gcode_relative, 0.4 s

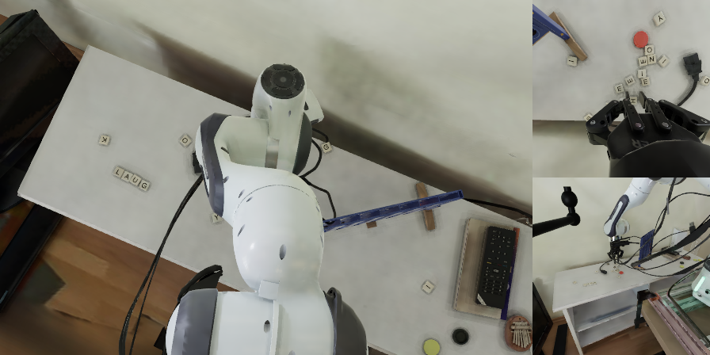R 584 221 28, -16 -1 -99, -9 100 0, 28. Camera 381 127 1266, 12 6 -99, 43 -90 0

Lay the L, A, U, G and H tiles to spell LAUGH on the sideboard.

G91 G1 X-0.1 Y0.4 Z-3.7 A0.0 B0.0 C0.0 S28.1
